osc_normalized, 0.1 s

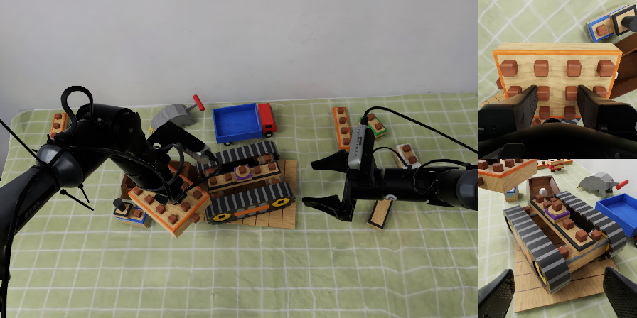R 341 -113 106, 26 88 -41, 96 -28 0, 77. L 312 166 138, 8 -11 -99, 63 78 -4, 45. Camera 13 -3 711, 54 5 -84, 1 -100 -5

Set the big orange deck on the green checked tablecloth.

[0.000, 0.000, 0.000, 0.000, 0.000, 0.000, -0.55, -0.025, -0.035, 0.000, 0.001, 0.001, -0.027, 0.37]
